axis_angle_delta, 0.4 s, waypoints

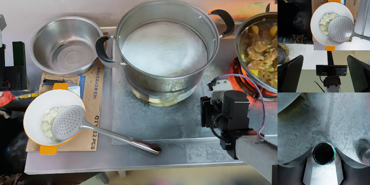R 312 -241 34, 77 8 -63, 12 -99 2, 39. L 273 298 313, 47 0 -88, 1 -100 0, 87. Camera -30 3 803, 49 -1 -87, -4 -100 -1

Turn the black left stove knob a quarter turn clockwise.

right position: 0.0 -0.2 0.0; rotation: 0.03 -0.02 -1.00 23.2; gripper: 2.0
